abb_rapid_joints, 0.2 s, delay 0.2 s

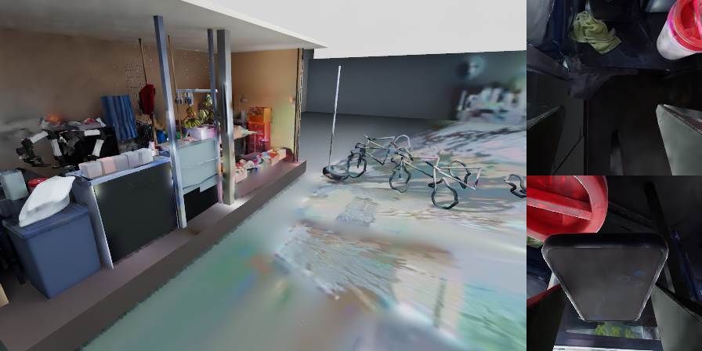R joints -19 93 72 -73 -6 71, 258 -247 383, -2 11 -99, -100 1 2, 79. L joints -20 58 63 -45 6 4, 261 98 512, 69 -36 -63, -46 -89 1, 87. Camera 2800 2283 1245, -94 -4 -35, -4 100 0
T_ROB_R: MoveAbsJ [-19.2,92.6,72.2,-73.1,-5.6,71.0], vmax, fine, tool0;
T_ROB_R: g_MoveTo 78.9;
T_ROB_L: MoveAbsJ [-19.7,58.0,63.3,-44.7,6.2,4.3], vmax, fine, tool0;
T_ROB_L: g_MoveTo 87.0;

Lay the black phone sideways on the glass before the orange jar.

T_ROB_R: MoveAbsJ [3.6,101.4,88.6,-79.0,-5.7,67.1], vmax, fine, tool0;
T_ROB_R: g_MoveTo 63.2;
T_ROB_L: MoveAbsJ [-30.6,54.8,47.7,-24.4,5.5,2.6], vmax, fine, tool0;
